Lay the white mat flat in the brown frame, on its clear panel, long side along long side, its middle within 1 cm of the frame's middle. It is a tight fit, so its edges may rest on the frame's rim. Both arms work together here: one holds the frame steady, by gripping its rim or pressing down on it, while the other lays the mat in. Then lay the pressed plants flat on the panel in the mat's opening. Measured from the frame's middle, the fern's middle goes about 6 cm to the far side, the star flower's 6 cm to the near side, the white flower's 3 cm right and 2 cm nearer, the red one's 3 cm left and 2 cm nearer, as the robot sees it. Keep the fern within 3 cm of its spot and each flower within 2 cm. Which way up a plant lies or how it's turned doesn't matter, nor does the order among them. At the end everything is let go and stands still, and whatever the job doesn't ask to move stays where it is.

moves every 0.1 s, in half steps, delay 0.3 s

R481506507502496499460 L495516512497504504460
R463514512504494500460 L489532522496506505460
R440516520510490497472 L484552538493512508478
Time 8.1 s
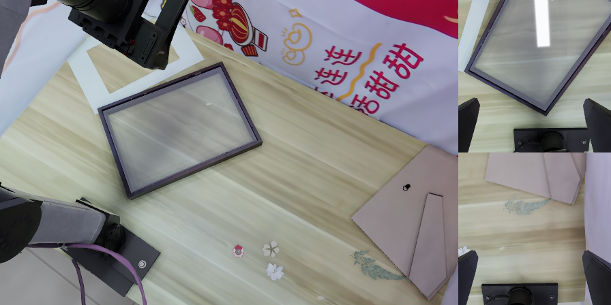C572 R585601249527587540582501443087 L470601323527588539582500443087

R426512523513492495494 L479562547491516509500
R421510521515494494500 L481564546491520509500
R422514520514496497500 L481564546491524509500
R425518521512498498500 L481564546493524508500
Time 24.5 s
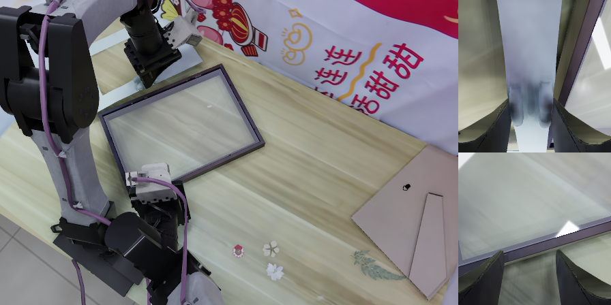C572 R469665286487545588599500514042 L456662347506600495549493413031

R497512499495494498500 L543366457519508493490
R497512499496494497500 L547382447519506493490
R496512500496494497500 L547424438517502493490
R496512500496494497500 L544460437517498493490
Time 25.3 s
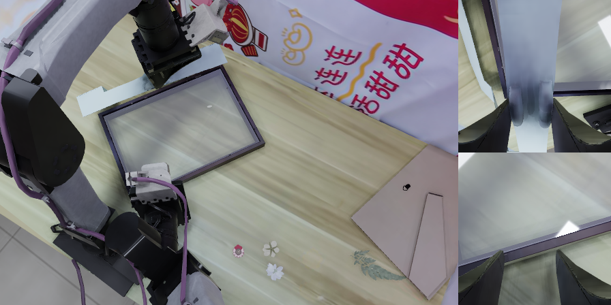C572 R469665286487545588599500514042 L469639329508600500539497408031

R496512500496494497500 L521504449507494496490
R496512500495494498500 L523512448510494497490
R496512500496494497500 L516508453508494498490
R496512500496494497500 L515514456508494498490
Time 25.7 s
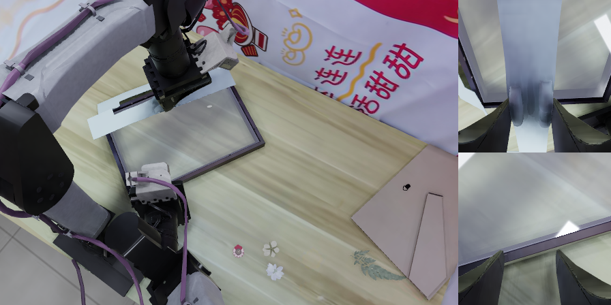C572 R469665286487545588599500514042 L473645321508600499540496408031

R496512500496494497500 L517524459509492495490
R496512500496494497500 L514518461507494496490
R496512500496494497500 L515520463505494497490
R496512500496494497500 L517520471509494495490
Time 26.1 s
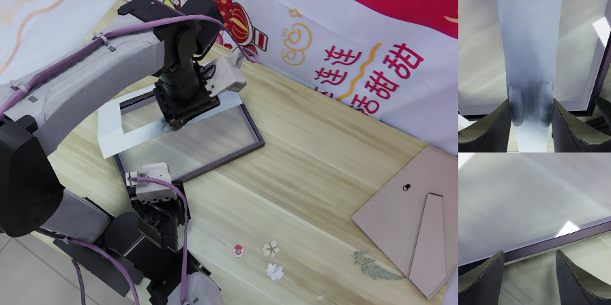C572 R469665286487545588599500514042 L477652313508600500540497408031

R496512500496494497500 L516522469507496496490
R496512500496494497500 L511516474507494496490
R496512500495494498500 L510508481507494496490
R496512500496494497500 L509502486507494496490
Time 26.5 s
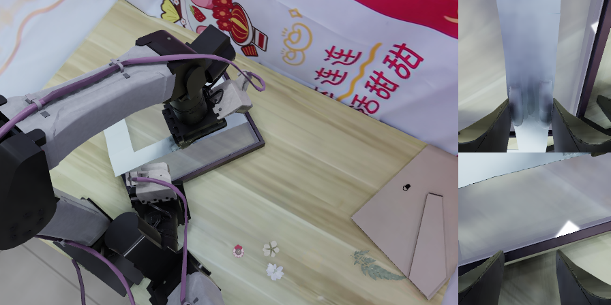C572 R469665286487545588599500514042 L479660306507600500540497408031

R496512500496494497500 L509498491509496495490
R496512500496494497500 L508490498509496495490
R496512500496494497500 L507486501509496495490
R496512500496494497500 L508488503509496495490
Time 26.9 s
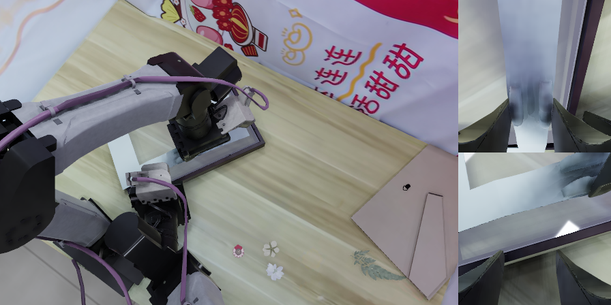C572 R469665286487545588599500514042 L481665302507600499541497409031

R496512500496494497500 L506492499509498495490
R496512500496494497500 L505494497507498496490
R496512500496494497500 L506492499507498496490
R496512500496494497500 L506486503509498495490
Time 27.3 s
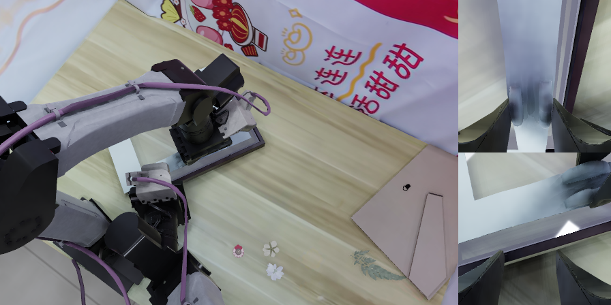C572 R469665286487545588599500514042 L481666301507600500541497409031

R496512500495494498500 L505484506509498495490
R496512500495494498500 L504482507507498496490
R496512500496494497500 L504480507507498496490
R496512500496494497500 L504480507509498495490
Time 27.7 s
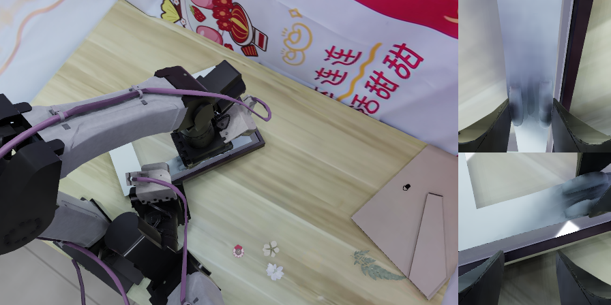C572 R469665286487545588599500514042 L482668300507600500541497409031

R496512500496494497500 L504480507509498495490
R496512500496494497500 L504482507507498496490
R496512500496494497500 L503488505
R496512500496494497500 L502494504
